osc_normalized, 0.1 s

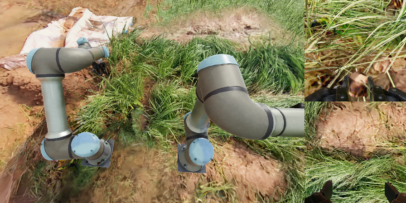R 157 -725 480, -1 0 -100, 26 97 0, 87. L 659 417 93, -23 -29 -93, -87 49 7, 32. Camera -152 -41 1142, 48 1 -88, 6 -100 1

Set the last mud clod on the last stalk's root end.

[0.000, 0.000, 0.000, 0.000, 0.000, 0.000, -1.00, -0.017, -0.028, -0.043, 0.000, 0.000, 0.000, 1.00]
